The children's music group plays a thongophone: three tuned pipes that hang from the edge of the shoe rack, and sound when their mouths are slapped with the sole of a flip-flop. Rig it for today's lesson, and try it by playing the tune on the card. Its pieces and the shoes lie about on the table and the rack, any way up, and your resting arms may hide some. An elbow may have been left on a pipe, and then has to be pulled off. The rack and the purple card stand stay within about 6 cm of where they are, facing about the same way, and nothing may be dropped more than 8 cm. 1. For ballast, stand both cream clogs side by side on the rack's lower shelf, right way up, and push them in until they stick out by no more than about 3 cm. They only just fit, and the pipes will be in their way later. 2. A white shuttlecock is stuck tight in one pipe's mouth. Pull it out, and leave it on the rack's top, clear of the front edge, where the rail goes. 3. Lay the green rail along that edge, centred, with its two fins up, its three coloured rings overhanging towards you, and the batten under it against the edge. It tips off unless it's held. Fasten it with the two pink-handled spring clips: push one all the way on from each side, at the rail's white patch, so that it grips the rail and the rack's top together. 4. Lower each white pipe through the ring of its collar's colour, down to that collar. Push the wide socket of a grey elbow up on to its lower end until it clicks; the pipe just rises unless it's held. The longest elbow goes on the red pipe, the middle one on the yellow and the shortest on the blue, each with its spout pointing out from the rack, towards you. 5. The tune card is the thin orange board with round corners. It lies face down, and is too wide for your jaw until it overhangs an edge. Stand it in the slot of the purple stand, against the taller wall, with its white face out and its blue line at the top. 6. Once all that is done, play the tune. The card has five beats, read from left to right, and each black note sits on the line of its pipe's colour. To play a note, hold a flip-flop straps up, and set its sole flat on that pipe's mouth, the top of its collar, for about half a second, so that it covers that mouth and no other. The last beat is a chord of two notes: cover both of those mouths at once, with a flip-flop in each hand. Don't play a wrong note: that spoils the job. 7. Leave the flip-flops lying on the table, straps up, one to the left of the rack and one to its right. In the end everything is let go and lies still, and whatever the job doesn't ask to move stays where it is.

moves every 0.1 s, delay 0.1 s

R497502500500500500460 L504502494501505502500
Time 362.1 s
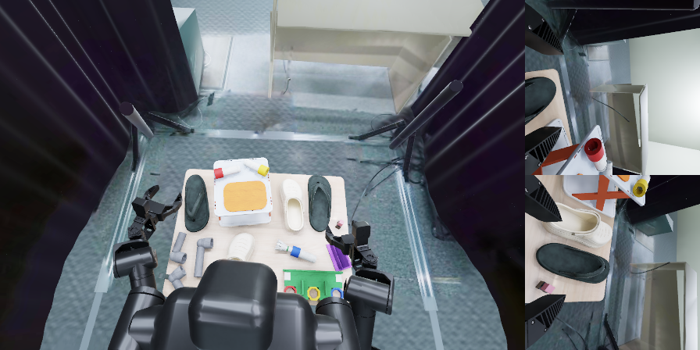C563 R570753327484559579598502518094e560738206 L405753366531528591595500468095e409746228

R494505500500500500460 L508503489502510505500
R493506500501500500460 L509508483502514508500e464486484
R493506500501501500460 L511509480502516509500e458482484
R493507499500501500472e501496492 L512512478501517509500
R492507499500500500482e504495492 L514511478502518508500
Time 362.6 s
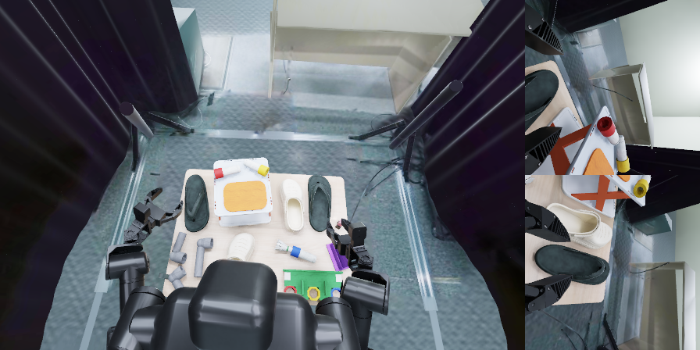C563 R567755328485558580598501518043e558738205 L410754359547528584585512448095e397741223

R493507499500500499492 L512509479502517509500
R492507499 L511510479502517510500
R491507499 L513509479503517509500
R491508500 L512510479502517509500
R490509500e503494491 L512510479502517509500
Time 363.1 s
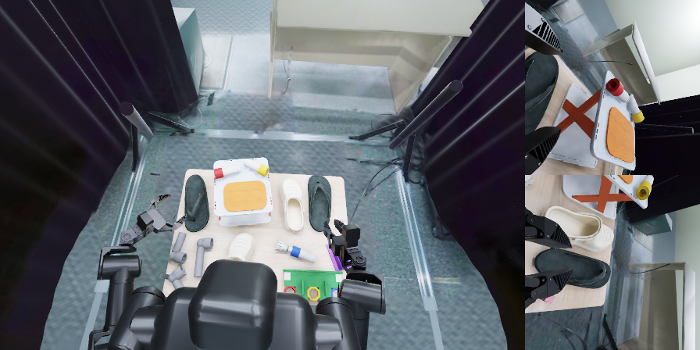C563 R564758328486558580598500517030e557737202 L417758348566534567561527426095e387736222

R489509499501501500500e505493489 L512508479503517509500
R490510498 L512509479502517509500
R488511498 L512509479502518509500
R489510500 L512508480503518509500
R489509500501501500500 L512508480503517509500
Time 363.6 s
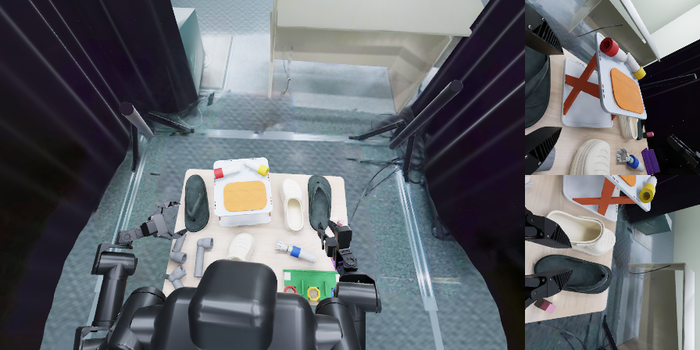C563 R559762328487557581599500516030e558735198 L424762337578543545530538413095e379731224

R489510499e506493492 L512508480503517509500
R488511498e511492493 L512507480503517509500
R490511498 L512507480503517509500
R488510499500500500500 L512507480503518509500
R489509500 L512507480503518509500
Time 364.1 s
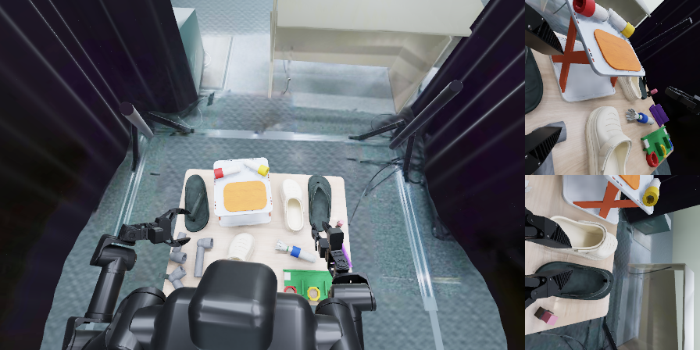C563 R553766328488556582599499515030e559733196 L431765326581554523495545411095e373728230

R488510499501501500500e506495496 L512507480503517509500
R489509500e509494496 L513507479503518509500
R488512498 L514506479503518509500
R489510499 L513505480503518508500
R489509499501500500500 L513505480503518508500
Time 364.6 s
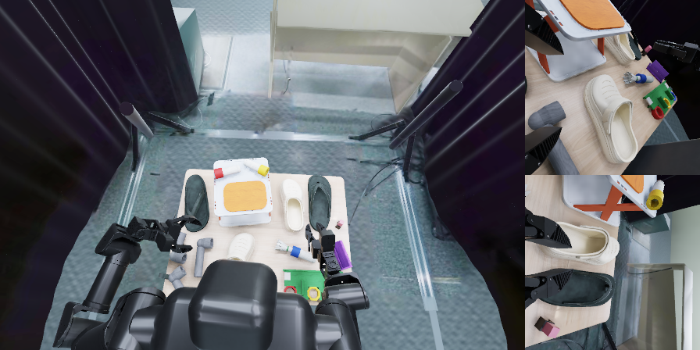C563 R548770328489555583599499514030e560732195 L437769316575566501461545420095e369725237

R489509499 L513506481504518509500
R488511499e506497500 L514505480504518509500
R489510500500501500500e509498501 L513505480503518508500
R489509499 L513505480503518508500
R488509499 L513505480504518509500
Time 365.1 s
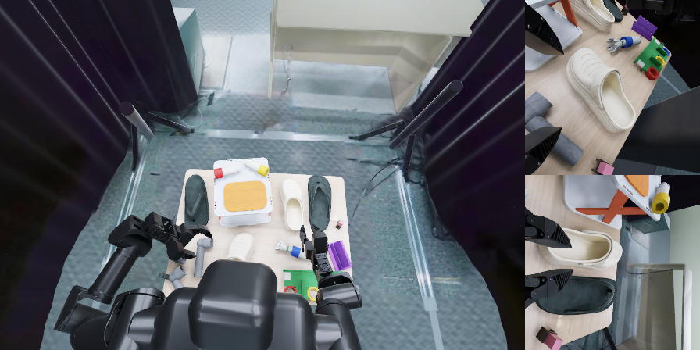C563 R543775328490554584599498513030e561731195 L443773305561578483431540440095e368724245

R489509500501500500500 L513505480504519509500
R489508501 L513505480504519508500e500496522
R488509500501501500500e503500502 L514506480504518508500e500496523
R489508501e505500503 L512508480503518509500
R488510500 L514509480503518508500
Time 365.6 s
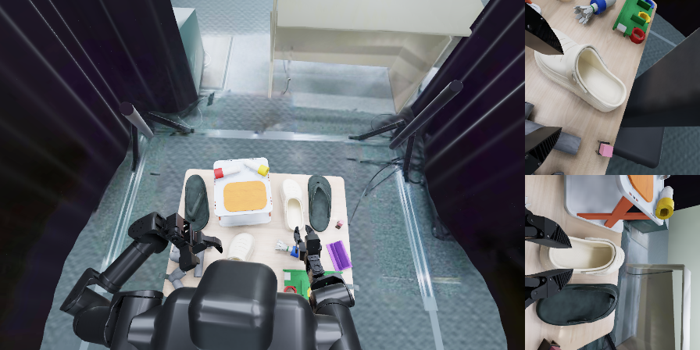C563 R538779328491553585599497512030e560732195 L449776295539587471410530468095e369724254

R489508501501500500500 L515510480503518508500e510503523
R489508501 L514510479503518508500e509501525
R489509500501501500500 L511512481504518509500
R489508500 L513513480503518508500
R489508500e505502505 L514512481502517507500e518507521
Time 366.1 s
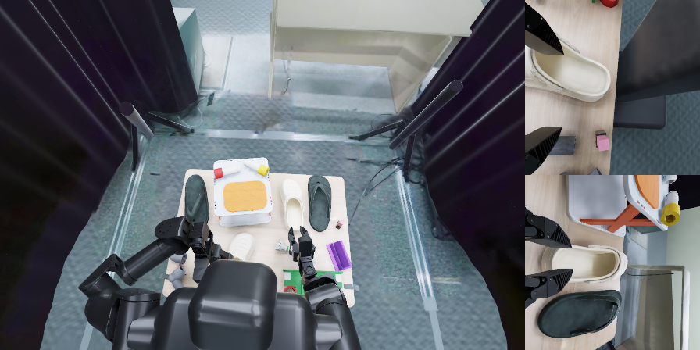C563 R533783328492551585599497511030e559733196 L455783285515593467401515499095e376728264

R491506501e507501506 L511511485502514506500e514501523
R493505501 L507509490503511506500
R496503500 L504506493501506503500
R497502501501501499500 L504504494500505502500e504495515
R497502501 L503505495501506503500e503492519
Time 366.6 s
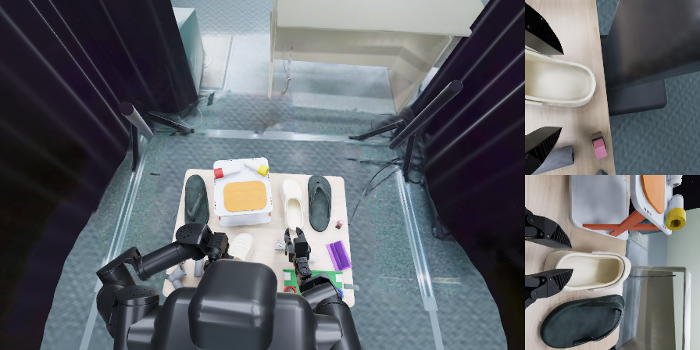C563 R530785328493551586599497511030e560733198 L459787278500595468402507518095e383730271

R495503500e505500504 L502505496502506504500
R497502500e508500504 L502504495501505503500
R497502501 L503504495501504502500e504495514
R497502501 L503504496501504502500e503491517
R497501501 L501503498501505503500
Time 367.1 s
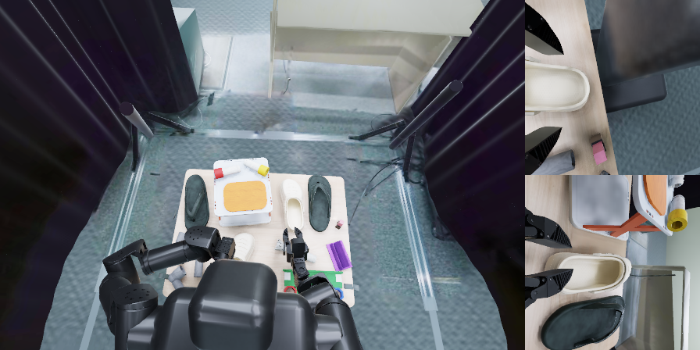C563 R528787328493551586599496510030e561734199 L461789276493595470404502527095e385728277

R498501500 L501502498501503502500
L501502499
Le499494508
Le499494508
L498499501
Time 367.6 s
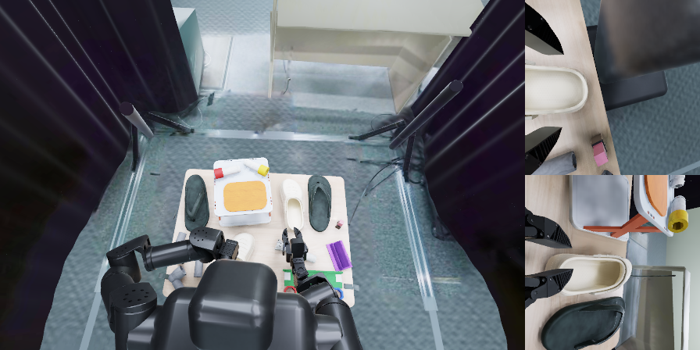C563 R528787328493551586599496510030e561734199 L462790275490595471405500530095e386727281

hold
hold
hold
R499505510 L498511497
R498511520 L497522494501501501500
R498511522 L495525492e500497504
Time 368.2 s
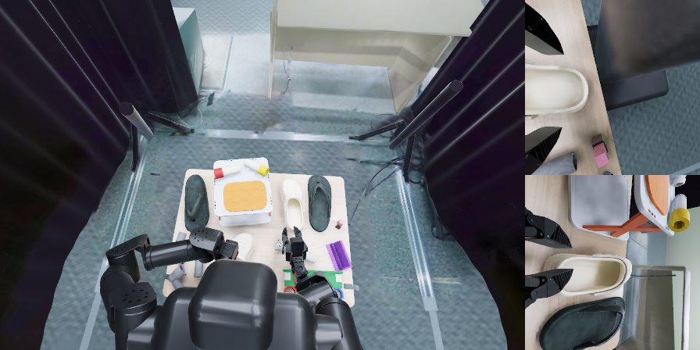C563 R527788331494551586599496510030e561735201 L461792275490596472405499530095e386726282

R499510517 L497520492e500495507
R499509515 L495518498
R499509515e504506517 L495518497
R499505509e506503511 L497511497
R500501503 L499504498e501498503
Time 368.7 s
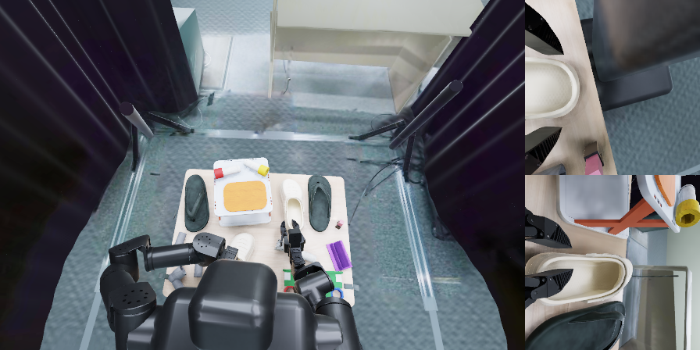C563 R527793339494551586599496510030e559740209 L460802272489596472405498531095e386726282

R499500500500500501470 L500501500500501500460e501497504
R500500500500500501470 L500500501500500500460
R500501500500500500479 L500500500500500500460
R502501500500500500493 L499501500500500501460
R502500500500500500494 L499501500500500501460
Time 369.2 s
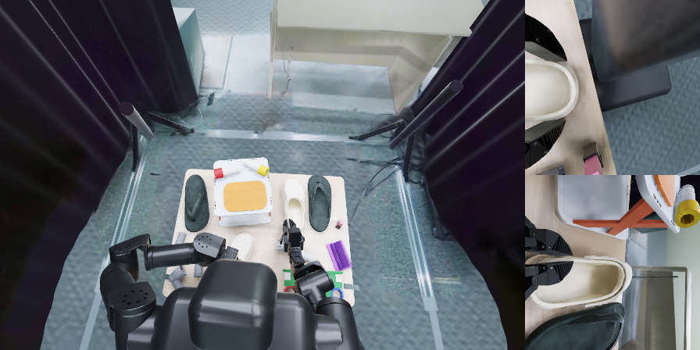C563 R526793339493550586599497510007e560740210 L460802271490595472405499531081e386725283

R501500500500500500494 L499501500500500501460
R501489500 L499494505
R501479500 L499487509
R502470501 L501482514
R502467502 L502480515e498485516
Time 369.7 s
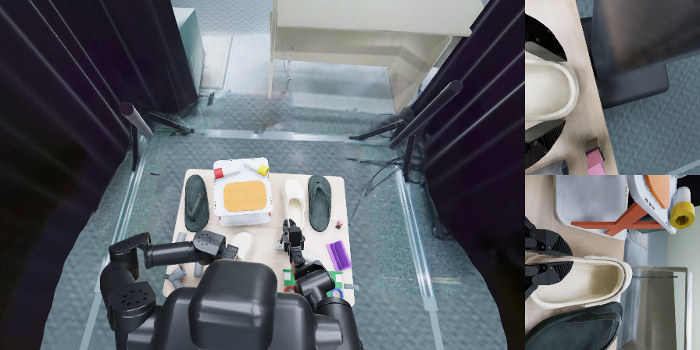C563 R526789339493551586599497510006e560739209 L459799273488595471405498531081e386724284

R501478502 L502488510e499487513
R501490502 L500496506
R501498500
R501498500
R501498500
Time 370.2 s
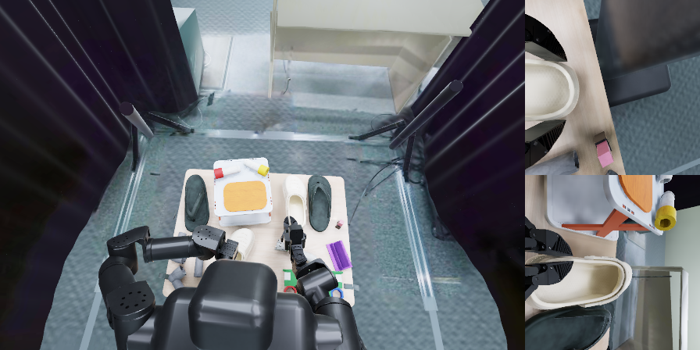C563 R526782339493551586599497510006e561739209 L460795276488595472405498531081e386721288

R501498501
R501498501
hold
hold
hold
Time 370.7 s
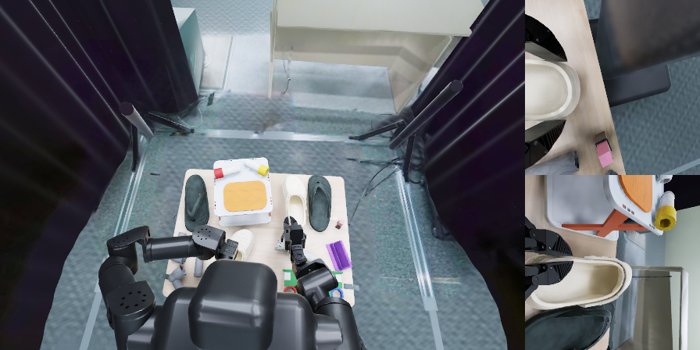C563 R526782339493551586599497510006e561739209 L460795276488595472405498531081e386721288

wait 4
L500501503501505499490
L500502507502509498490
L500503512503512497490
L500503514503513497490e509488517
L500503515503513498490e510487519
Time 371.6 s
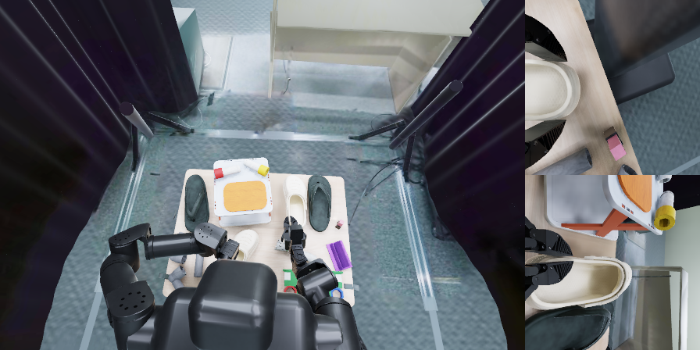C563 R526782339493550586599497510006e561739209 L460795279489596476410501544081e388720290

L498503517504514498490
L499505517504513498490
L499505517503512498490
L500506518503511498490
L500507519503510499490
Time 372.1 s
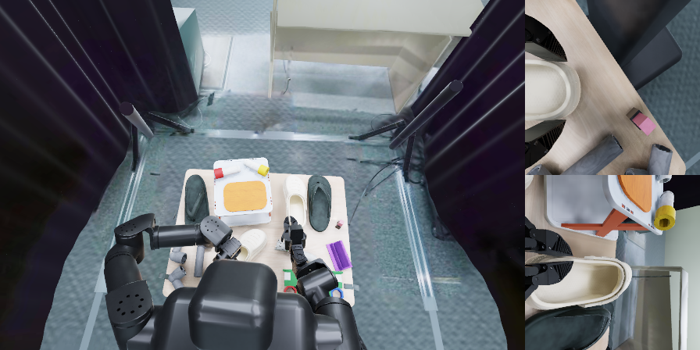C563 R526782339493550586599497510006e561739209 L459797286488598483423502564081e392716297

L500509513502506499490
L500510509501503499490
L499507504
L500503502
L500501501500500501514
